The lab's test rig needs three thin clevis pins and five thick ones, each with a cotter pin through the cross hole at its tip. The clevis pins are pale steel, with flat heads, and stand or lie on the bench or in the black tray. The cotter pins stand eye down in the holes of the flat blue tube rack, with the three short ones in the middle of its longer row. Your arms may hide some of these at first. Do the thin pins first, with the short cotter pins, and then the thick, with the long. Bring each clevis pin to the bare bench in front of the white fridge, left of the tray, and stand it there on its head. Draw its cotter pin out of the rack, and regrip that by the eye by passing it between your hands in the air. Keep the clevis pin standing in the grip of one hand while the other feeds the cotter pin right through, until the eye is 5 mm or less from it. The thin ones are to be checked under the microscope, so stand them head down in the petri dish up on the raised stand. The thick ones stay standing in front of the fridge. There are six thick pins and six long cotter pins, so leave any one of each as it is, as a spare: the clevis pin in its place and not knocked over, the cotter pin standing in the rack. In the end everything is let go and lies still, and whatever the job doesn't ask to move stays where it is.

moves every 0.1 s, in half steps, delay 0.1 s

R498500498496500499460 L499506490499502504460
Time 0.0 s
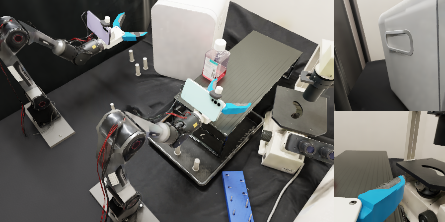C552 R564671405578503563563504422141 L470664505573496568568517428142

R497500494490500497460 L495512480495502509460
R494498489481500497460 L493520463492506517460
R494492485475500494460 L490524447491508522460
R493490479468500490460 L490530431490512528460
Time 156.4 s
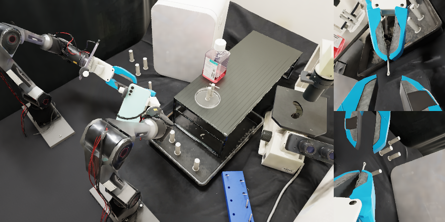C552 R480695424476541588547426547002 L470691430587538467450570449030

R484498504501496504499
R486498504
R486498504501496506499
R486500502501498506499
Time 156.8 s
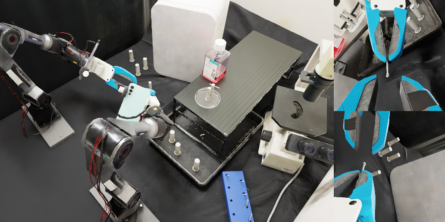C552 R480695424476540588547425547002 L470691430587538467450570449030

R488500500
R490500499
R494502499
R496502499
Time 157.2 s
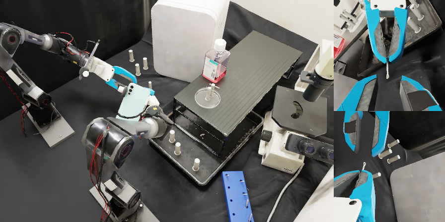C552 R478694425474539588548426547002 L470691430587538467450570449030

hold
R500504498
hold
hold
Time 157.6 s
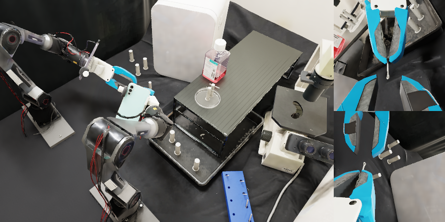C552 R478695425474539588548426547002 L470691430587538467450570449030

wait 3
L508504499
L516506496
L520508497
L514510500
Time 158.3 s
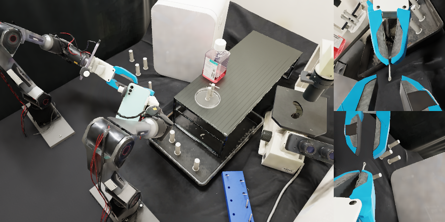C552 R478695425474539588548426547002 L472690429587536466451570448030

L514512502
L515512504505498503500
L516514502
L519514503
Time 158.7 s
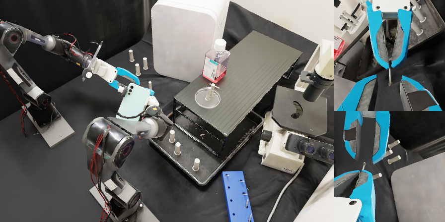C552 R478695425474539588548426547002 L474692428587537466450570448030

L513510506
L509508507
L505504507
L505504507
